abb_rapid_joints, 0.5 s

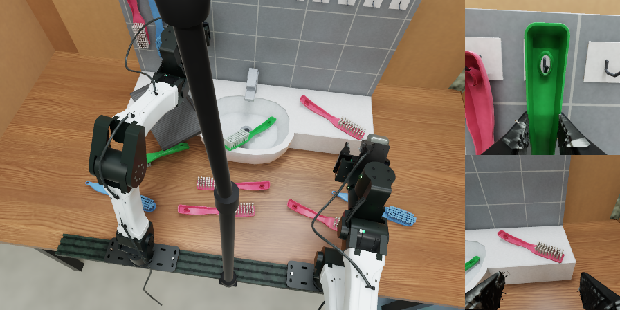R joints -5 28 34 -22 0 0, 254 -277 286, 96 -10 -25, -11 -99 -1, 57. L joints -10 104 82 32 -7 1, 564 168 403, 98 -5 18, -5 -100 0, 26. Camera -210 -34 981, 51 7 -86, 13 -99 0
T_ROB_R: MoveAbsJ [-4.8,27.8,34.5,-21.7,0.3,0.3], vmax, fine, tool0;
T_ROB_R: g_MoveTo 56.9;
T_ROB_L: MoveAbsJ [-9.9,103.6,82.2,32.2,-7.2,0.9], vmax, fine, tool0;
T_ROB_L: g_MoveTo 25.5;

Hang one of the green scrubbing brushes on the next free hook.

T_ROB_R: g_MoveTo 56.6;
T_ROB_L: MoveAbsJ [-9.8,106.4,84.6,32.0,-7.0,0.7], vmax, fine, tool0;
T_ROB_L: g_MoveTo 21.0;
